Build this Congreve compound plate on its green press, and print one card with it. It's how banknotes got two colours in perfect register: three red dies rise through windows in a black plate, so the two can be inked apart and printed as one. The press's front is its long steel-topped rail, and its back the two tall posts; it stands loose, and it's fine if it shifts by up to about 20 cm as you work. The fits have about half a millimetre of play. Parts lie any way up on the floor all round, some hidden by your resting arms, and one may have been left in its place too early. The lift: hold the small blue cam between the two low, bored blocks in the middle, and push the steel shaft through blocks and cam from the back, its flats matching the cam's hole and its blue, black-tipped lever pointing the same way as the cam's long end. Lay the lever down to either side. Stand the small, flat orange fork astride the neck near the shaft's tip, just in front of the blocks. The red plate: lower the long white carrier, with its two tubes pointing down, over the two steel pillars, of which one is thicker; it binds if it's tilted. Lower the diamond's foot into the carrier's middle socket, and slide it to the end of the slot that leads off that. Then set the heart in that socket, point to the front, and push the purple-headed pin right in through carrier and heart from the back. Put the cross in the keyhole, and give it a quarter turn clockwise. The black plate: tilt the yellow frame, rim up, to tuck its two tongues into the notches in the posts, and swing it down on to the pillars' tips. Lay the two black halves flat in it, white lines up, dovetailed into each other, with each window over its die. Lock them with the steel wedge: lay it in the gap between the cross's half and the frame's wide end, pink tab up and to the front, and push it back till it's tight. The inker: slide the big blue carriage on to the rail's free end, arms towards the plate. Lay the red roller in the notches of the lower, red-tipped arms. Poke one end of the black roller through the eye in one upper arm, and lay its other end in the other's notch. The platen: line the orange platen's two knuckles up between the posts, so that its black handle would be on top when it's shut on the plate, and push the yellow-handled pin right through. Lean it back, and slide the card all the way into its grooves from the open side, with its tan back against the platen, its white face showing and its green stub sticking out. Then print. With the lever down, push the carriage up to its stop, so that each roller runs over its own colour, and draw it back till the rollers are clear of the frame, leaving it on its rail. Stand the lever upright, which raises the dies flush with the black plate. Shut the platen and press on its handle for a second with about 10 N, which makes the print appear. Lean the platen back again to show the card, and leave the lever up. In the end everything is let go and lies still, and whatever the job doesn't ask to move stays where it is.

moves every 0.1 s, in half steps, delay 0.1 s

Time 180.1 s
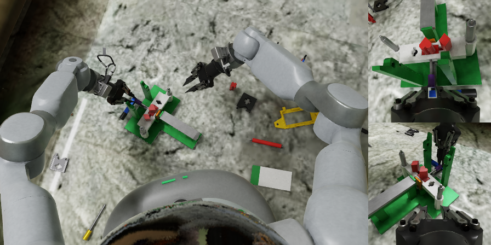C576 R499785352436575480470500596026e587685298 L455802347548588502450529418013e415677278

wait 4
L506498499497498495490
L509498496494494489490
L513500494496496491490
L518500493
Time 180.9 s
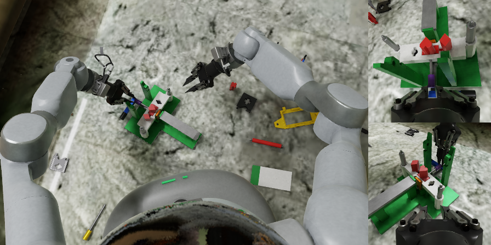C576 R499785352436575480470500596026e587685298 L455802347551586501453529417013e416678278

L518498493
L513498496
L513498498
L513498498
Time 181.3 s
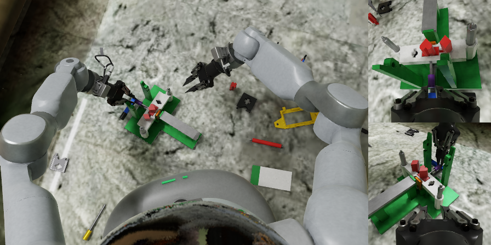C576 R499785352436575480470500596026e587685298 L456802347551586501453529416013e416678278

L513498498
L513500498
L513500498
L513498498
L513498498
L513500496
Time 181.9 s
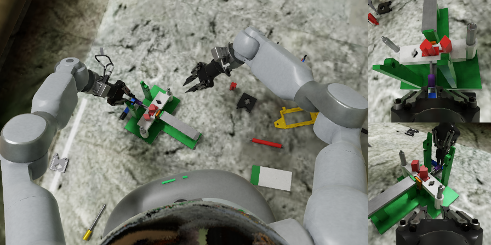C576 R499785352436575480470500596026e587685298 L456802347551586501453529416013e416678278

L513500496
L513498498
L513498498
L513500498
L508498500502502500490
L504496503504506503490
L501494504504506503490
L497496506504506503490
L497498506
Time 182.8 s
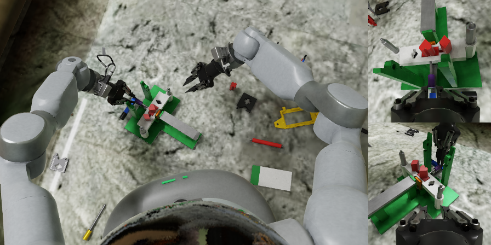C576 R499785352436575480470500596026e587685298 L456802347550587501450529419013e415677278

L495498503
L497498504
L497498504
L498500502
L498500502
L497500504
L495500503
L496500501
